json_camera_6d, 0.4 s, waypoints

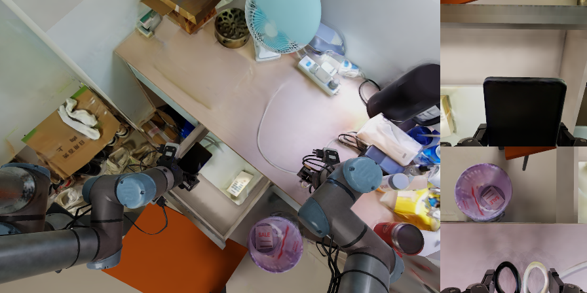R 301 129 820, 0 23 97, -76 -63 14, 61. L -114 74 854, 27 -10 96, -76 -63 15, 76. Camera 874, 0 -23 -97
{"right": {"position": [0.301, 0.129, 0.820], "rotation": [-0.649, 0.740, -0.176, -0.761, -0.633, 0.144], "gripper": 0.061}, "left": {"position": [-0.114, 0.074, 0.854], "rotation": [-0.590, 0.769, 0.247, -0.760, -0.632, 0.153], "gripper": 0.076}}

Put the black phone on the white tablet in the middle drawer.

{"right": {"position": [0.301, 0.129, 0.820], "rotation": [-0.649, 0.740, -0.176, -0.761, -0.633, 0.144], "gripper": 0.021}, "left": {"position": [-0.059, 0.036, 0.943], "rotation": [-0.590, 0.769, 0.247, -0.760, -0.632, 0.152], "gripper": 0.036}}
